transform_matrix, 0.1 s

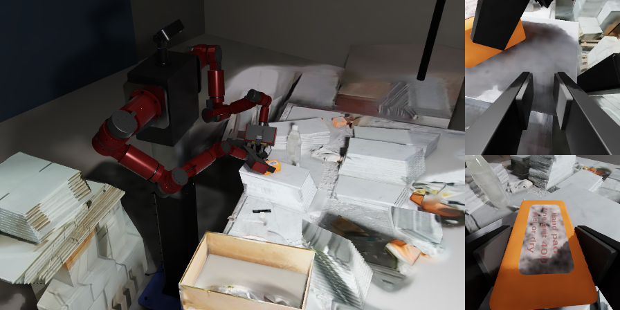R 465 71 157, 58 56 -59, 69 -72 0, 59. L 384 147 147, 6 -67 -74, -100 -9 0, 22. Camera 869 -1536 1344, -28 78 -56, 94 34 0
right matrix: 0.426 0.693 0.581 0.465 0.406 -0.721 0.562 0.071 0.809 -0.003 -0.588 0.157; gripper: 0.059
left matrix: 0.070 -0.996 0.058 0.384 -0.738 -0.091 -0.668 0.147 0.671 0.004 -0.742 0.147; gripper: 0.022

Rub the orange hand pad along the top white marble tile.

right matrix: 0.429 0.691 0.582 0.474 0.410 -0.723 0.556 0.069 0.805 0.000 -0.594 0.155; gripper: 0.057
left matrix: 0.071 -0.996 0.057 0.384 -0.738 -0.091 -0.668 0.147 0.671 0.005 -0.742 0.147
